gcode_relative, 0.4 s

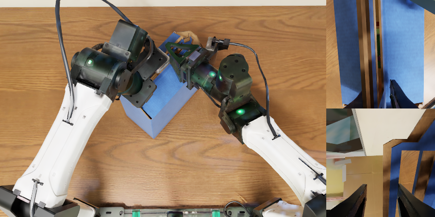R 401 17 292, 67 73 -12, -9 -8 -99, 36. L 320 85 253, 26 -25 -93, -68 -74 0, 21. Camera 53 36 883, 32 0 -95, 0 -100 0

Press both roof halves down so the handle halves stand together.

T1 G91 G1 X-21.5 Y-32.6 Z1.8 A-3.3 B-2.4 C1.1 S37.0
T2 G91 G1 X0.3 Y0.6 Z-0.1 A-0.1 B-0.1 C0.2 S21.2
